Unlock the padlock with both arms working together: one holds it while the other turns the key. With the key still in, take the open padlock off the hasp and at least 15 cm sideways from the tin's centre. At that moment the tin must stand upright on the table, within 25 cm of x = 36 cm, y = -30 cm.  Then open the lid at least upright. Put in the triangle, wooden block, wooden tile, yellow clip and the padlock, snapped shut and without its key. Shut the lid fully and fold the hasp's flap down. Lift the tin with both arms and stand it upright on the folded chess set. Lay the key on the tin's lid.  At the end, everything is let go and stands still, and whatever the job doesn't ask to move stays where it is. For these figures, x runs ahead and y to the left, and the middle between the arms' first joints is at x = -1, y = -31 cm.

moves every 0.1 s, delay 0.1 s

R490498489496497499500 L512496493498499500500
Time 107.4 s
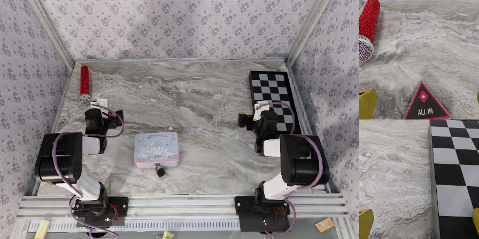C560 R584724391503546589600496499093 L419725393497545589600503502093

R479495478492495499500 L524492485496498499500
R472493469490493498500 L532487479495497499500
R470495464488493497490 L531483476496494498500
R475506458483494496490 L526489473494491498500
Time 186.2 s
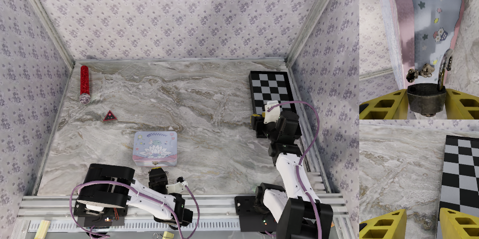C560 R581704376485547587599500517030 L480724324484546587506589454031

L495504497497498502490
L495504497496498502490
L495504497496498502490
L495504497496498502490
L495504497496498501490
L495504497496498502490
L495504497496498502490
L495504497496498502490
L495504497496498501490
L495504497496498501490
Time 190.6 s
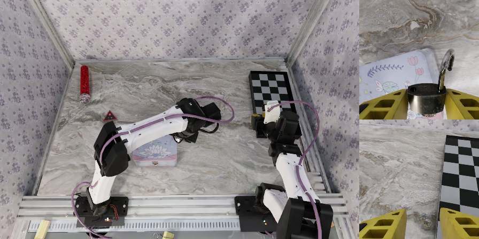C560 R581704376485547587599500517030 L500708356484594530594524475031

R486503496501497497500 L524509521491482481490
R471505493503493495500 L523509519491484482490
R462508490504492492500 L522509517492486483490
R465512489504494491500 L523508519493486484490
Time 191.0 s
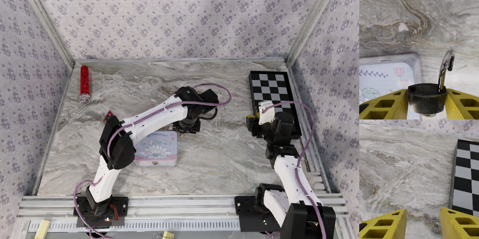C560 R572703375477544587596498526030 L503710361493598519599509490031

R470512491505496489500 L523508520494486484490
R473511492505497489500 L524508521494486484490
R473509494506498489506 L523509521494485483490
R473507495507498489506 L524508523495485483490
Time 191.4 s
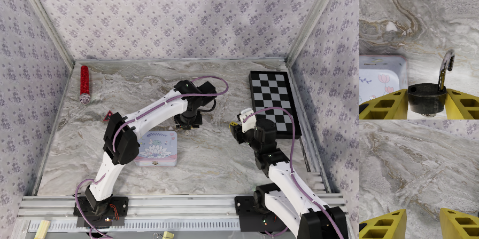C560 R556707370468543584591489540031 L506712365501599512600499503031

R474508496507499489500 L525508524495485482490
R474510498507499489500 L528507527496485481490
R475511500507500489500 L529507528496485480490
R479509502507500490500 L529506527496486481490
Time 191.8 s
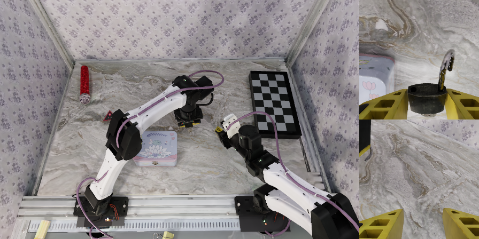C560 R542708366461540583584479550035 L508715368508600505598491518031

R484507507506502491500 L529506527497486481490
R489503510506503493500 L529505526497487481490
R490501512506504495500 L528504525498488482490
R491496513506503496500 L526502525499490483490
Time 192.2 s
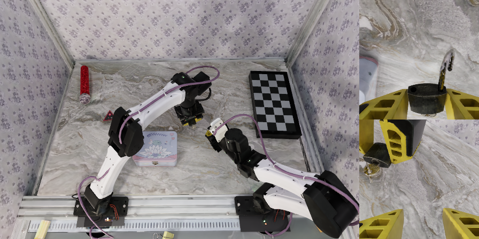C560 R534712365460542581580472554035 L511717371516599502594484530031

R493491515506504498500 L525501524499491484490
R495489517505504499500 L524501523500492485490
R496490516505504499500 L523501523500492485490
R496493515504504499500 L521501522501493486490
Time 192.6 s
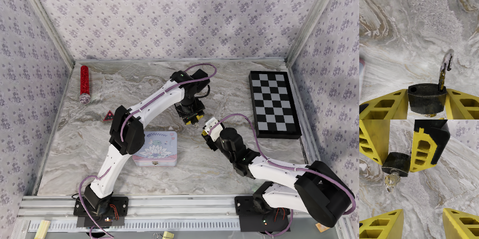C560 R530713367460541582578468554035 L514718374523597499589479540031

R499495512503504499500 L520501520501495487490
R498495512503504499500 L519501520501495488490
R498495513503504499500 L519502520501495488490
R499495512502504499500 L518501520502496488490
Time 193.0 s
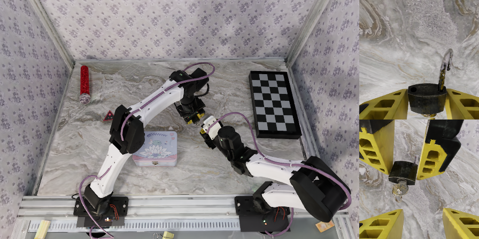C560 R528712369460540582578468554035 L515719375527596498587477544031

R501495510502504499500 L517499519503497489490
R502495508502504499500 L516499518503498490490
R503497507502504498500 L515499516503498491490
R503497507502504498500 L515499516503499491490
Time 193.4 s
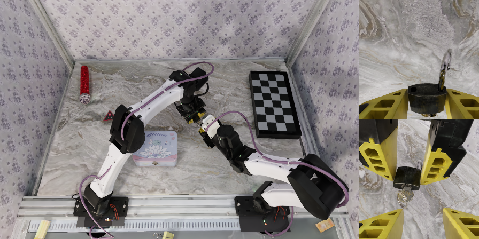C560 R527712370460540583578468553035 L516719376529596498585475547031

R503497507502504498500 L515500516503499491490
R503497507502504499500 L515499516503499491490
R503497507502504499500 L515500516503499491490
R503497506501503499500 L515499516503499491490
